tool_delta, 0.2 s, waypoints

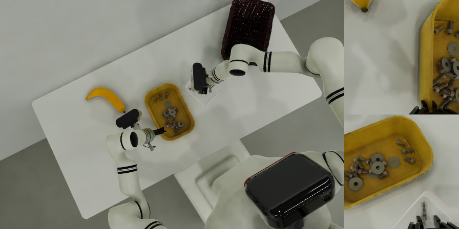R 115 950 223, -28 96 -1, -3 0 100, 25. L -54 957 18, 28 96 9, 85 -29 44, 9. Camera 1007, 0 99 10, 100 0 0

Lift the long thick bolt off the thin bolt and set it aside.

R529471469501503482501 L500500500500500500496
